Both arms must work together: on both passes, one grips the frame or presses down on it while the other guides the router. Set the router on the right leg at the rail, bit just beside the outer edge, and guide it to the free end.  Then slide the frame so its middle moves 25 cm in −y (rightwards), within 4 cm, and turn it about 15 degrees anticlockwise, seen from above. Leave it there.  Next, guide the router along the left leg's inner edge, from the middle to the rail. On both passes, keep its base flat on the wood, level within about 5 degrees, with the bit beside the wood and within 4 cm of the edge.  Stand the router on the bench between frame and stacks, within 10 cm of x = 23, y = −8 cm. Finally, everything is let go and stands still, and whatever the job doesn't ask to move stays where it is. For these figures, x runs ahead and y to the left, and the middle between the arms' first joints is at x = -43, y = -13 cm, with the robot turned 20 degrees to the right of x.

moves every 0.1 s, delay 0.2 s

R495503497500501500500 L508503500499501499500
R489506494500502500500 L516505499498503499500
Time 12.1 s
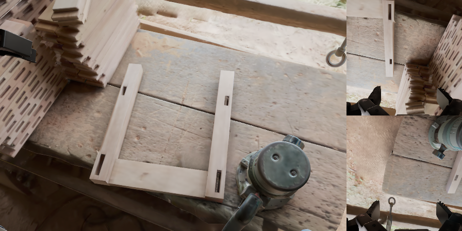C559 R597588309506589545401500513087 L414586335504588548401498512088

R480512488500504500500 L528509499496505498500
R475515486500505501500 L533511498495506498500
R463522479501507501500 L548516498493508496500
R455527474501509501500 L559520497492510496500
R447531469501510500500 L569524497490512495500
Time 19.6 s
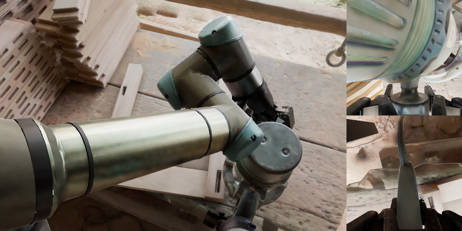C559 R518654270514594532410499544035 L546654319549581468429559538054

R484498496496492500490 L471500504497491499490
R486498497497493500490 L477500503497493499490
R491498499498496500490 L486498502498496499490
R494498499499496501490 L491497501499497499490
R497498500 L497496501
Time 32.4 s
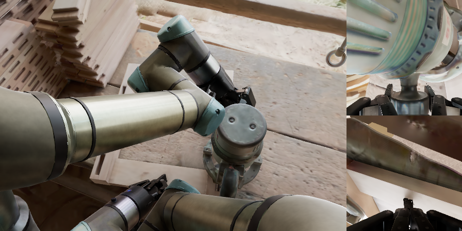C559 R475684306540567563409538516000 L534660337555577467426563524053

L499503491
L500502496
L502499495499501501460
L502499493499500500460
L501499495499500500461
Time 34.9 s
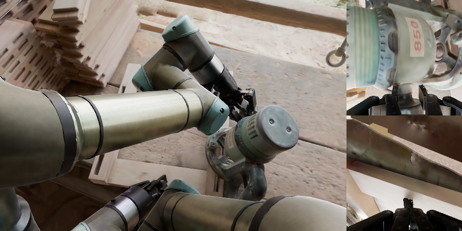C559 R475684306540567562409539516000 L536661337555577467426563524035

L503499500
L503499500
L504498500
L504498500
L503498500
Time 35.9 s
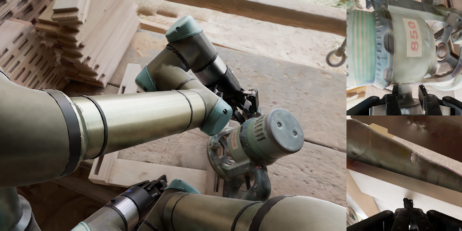C559 R475684306540567562409539516000 L537661336555577467426563524035

L501498501
R504496498500500500514 L501497501
R507492496 L501497501
R517482491500500500514 L501497501
R524475487 L501498500
R533464482499499502517 L501498500
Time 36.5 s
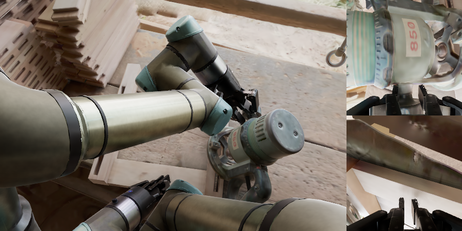C559 R477681304540567562409538516014 L537661337555577467426563524035

R537459480498499503516 L501498500
R538453480495499510527 L500498500
R536451482492499516514 L500498500
R534450483490498521523 L500498500
R534450483489498522512 L500498500
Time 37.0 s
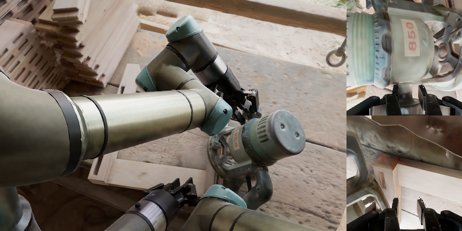C559 R494662296531575559405529513043 L537661337555577467426563524034

R534452483489498522521 L501498500
R534453483488498523510 L500498500
R535465484489498521514 L500498500
R536475485490498521505 L500498500
R537491486491498519507 L501498500
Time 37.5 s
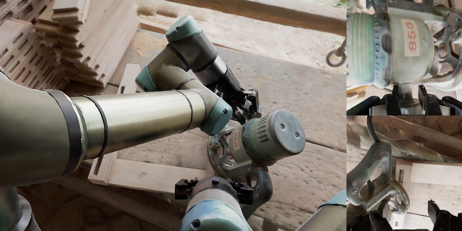C559 R509640289499590544400495508065 L537661337555577467426563524034

R537498487491499518500 L501498500
R536506488491499517500 L500498500
R536508488492499517500 L500498500
R535511489493498517500 L500498500
R535511489493499516500 L500498500
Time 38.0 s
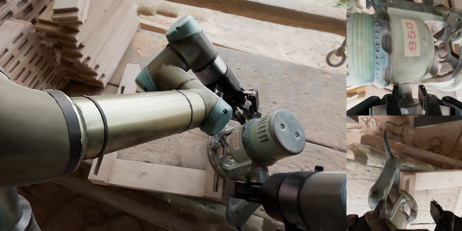C559 R527639282472591529406468509072 L537661337555577467426563524034

R524518494494499513500 L501498500
R514525498495499511500 L501498500
R501525501497499506500 L500498500
R497518502498500503500 L500498500
R495509502 L500498500
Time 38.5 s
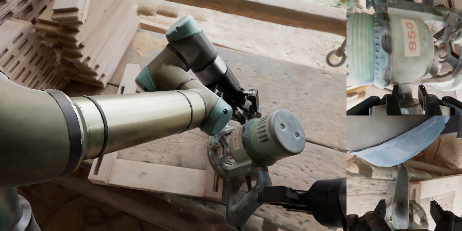C559 R537648280454586521414451511072 L537661337555577467426563524034

R498504501 L501498500
L500498500
L500498500
L500498500
L501498500
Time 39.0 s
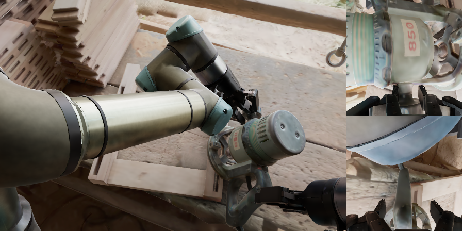C559 R536650280454586520414451511072 L537661337555577467426563524034

L501498500
L500498500
R499503500501499500500 L500498500
R499506500 L500498500
R498512501502498501500 L501498500
R497516502 L501498500
R493521504502498501492 L500498500
R490524504501499501492 L500498501
R488523505501499501487 L500498500
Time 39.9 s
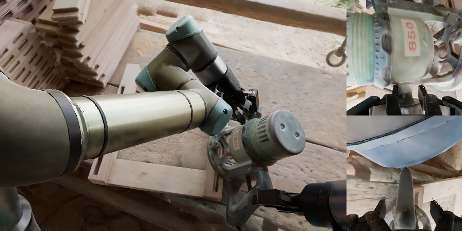C559 R534655281452585521414450508071 L537661337555577467426563524034

R489519504500500501494 L500498500
R492512503500500500492 L500498500
R495508502 L500498501
R498504501 L500498501
R499502500 L500498500
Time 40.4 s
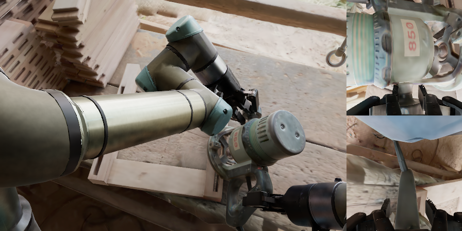C559 R530663283452585521414449507056 L537661336555577467426563524034

L500498500
L501498501
L500498501
L500498500
L500498500
L500498500
R500500500500500500460 L500498501
R500500500500500500460 L500498501
R500500500500500500460 L500498500
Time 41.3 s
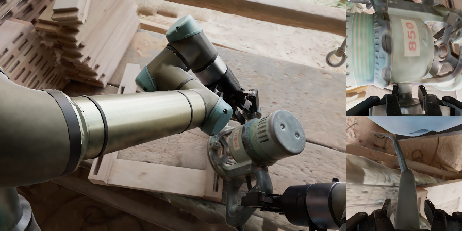C559 R530664283452585521414449507054 L537661336555577467426563524034

R500500500500500500463 L500498500
R500500500500500500466 L501498500
R500500500500500500466 L501498500
R500500500500500500466 L501498500
L501498500
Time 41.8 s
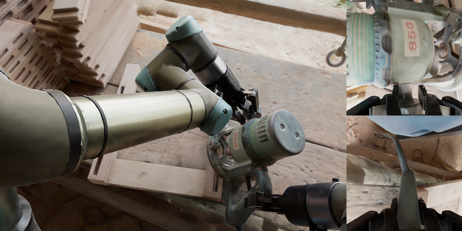C559 R530664283452585521414449508034 L537661337555577467426563524034

L501498500
L501498500
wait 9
L500497502500500500514
L499496503500500500514
L498494507500500500528
L497493511501500500524
L498496513501499503524
L500500500500500500515
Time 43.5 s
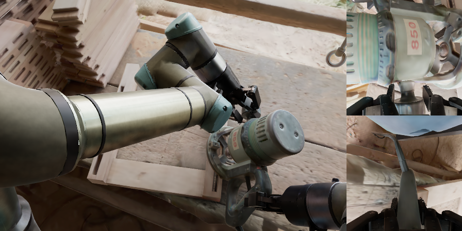C559 R530664283451585521414449507034 L537659338555577467426563524057

L500500500500500500510
L499506490
L499503498
L499503499
L499502499
